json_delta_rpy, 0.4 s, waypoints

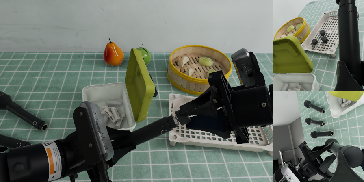R 282 -73 220, 29 80 -53, -15 -51 -85, 27. L 268 38 165, 50 -78 -37, -84 -33 -42, 21. Camera 12 30 522, 74 -3 -67, -2 -100 2

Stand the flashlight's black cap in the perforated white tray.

{"right": {"position": {"x": -1.5, "y": -6.8, "z": 7.6}, "rotation": {"roll": -0.4, "pitch": -1.1, "yaw": 0.2}, "grip": 0.00}, "left": {"position": {"x": -0.1, "y": -0.2, "z": 0.2}, "rotation": {"roll": -0.1, "pitch": 0.0, "yaw": 0.0}, "grip": 0.00}}
